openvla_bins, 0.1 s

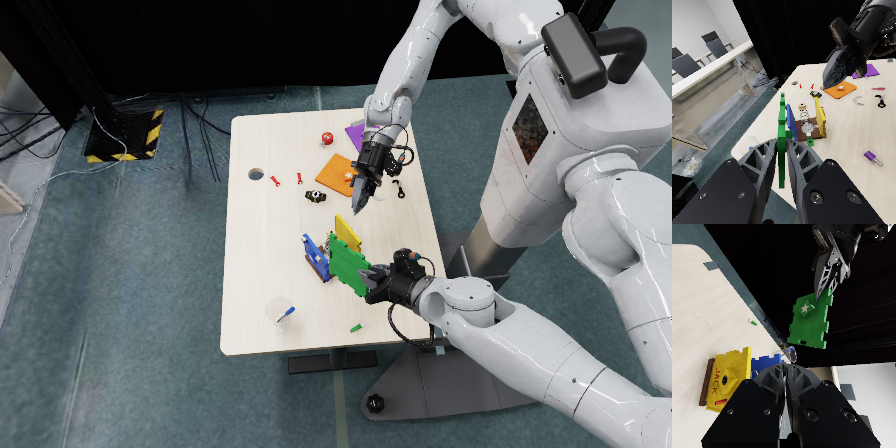R 44 -37 1019, -31 95 -8, -47 -22 -85, 0. L 60 98 887, -61 -19 77, 78 -32 54, 8. Camera 1071, 0 -50 -86

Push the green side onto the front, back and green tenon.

119 129 131 136 118 121 0 127 128 128 116 130 133 0
